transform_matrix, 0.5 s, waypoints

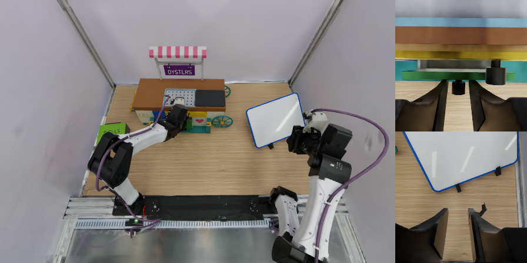R 207 -351 234, 82 -1 -57, -1 -100 1, 31. L 393 119 83, 76 -2 -65, -3 -100 -1, 28. Camera -116 13 863, 51 2 -86, -1 -100 -2
right matrix: 0.572 -0.005 0.820 0.207 0.006 -1.000 -0.010 -0.351 0.820 0.011 -0.572 0.234; gripper: 0.031
left matrix: 0.653 -0.032 0.757 0.393 -0.027 -0.999 -0.019 0.119 0.757 -0.008 -0.653 0.083; gripper: 0.028

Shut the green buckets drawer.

right matrix: 0.572 -0.004 0.820 0.207 0.006 -1.000 -0.009 -0.351 0.820 0.010 -0.572 0.234
left matrix: 0.639 -0.051 0.768 0.418 -0.027 -0.999 -0.044 0.117 0.769 0.007 -0.639 0.084
